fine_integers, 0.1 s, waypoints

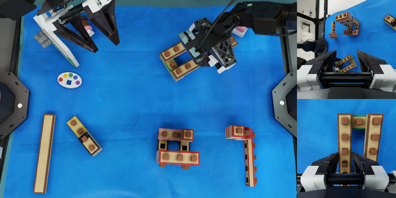R 130 -148 54, -13 24 -96, 86 52 1, 31. L 53 99 324, -60 -46 -65, -1 82 -57, 51. Camera -163 15 770, 23 -1 -97, 0 -100 1
13021,-14789,5429,-14277,-25282,-2097,3100,5275,9899,32437,-2392,-23944,7595,5131

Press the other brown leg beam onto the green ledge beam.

13350,-14837,4478,-14389,-25194,-2009,0,5246,9899,32403,-2351,-23954,7525,5168
